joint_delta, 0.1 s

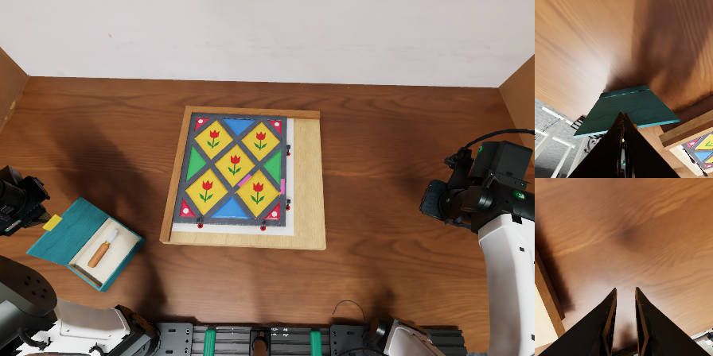R joints -20 72 61 -54 1 1, 271 -363 175, 38 -17 -91, -39 -92 0, 22. L joints 42 98 84 -77 3 -4, 234 457 155, 2 -2 -100, 74 -67 3, 0. Camera 48 -1 751, 43 -1 -90, 1 -100 2

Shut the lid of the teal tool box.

R500500500500500500501 L473391369538488518501
